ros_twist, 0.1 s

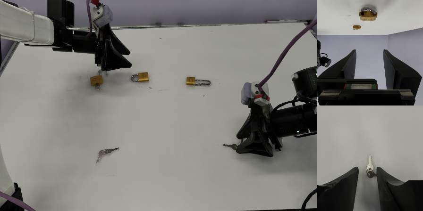R 196 -167 35, 19 80 -57, 97 -25 -4, 34. L 459 116 93, 16 -95 -26, 99 16 1, 54. Camera -106 24 535, 65 0 -76, -2 -100 -2

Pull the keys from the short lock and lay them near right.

right_twist: {linear: {x: 0.043, y: -0.057, z: 0.104}, angular: {x: 0.00, y: 0.00, z: 0.00}}
right_gripper: {position: 0.034}
left_twist: {linear: {x: 0.000, y: 0.000, z: 0.000}, angular: {x: 0.00, y: 0.00, z: 0.00}}
left_gripper: {position: 0.055}
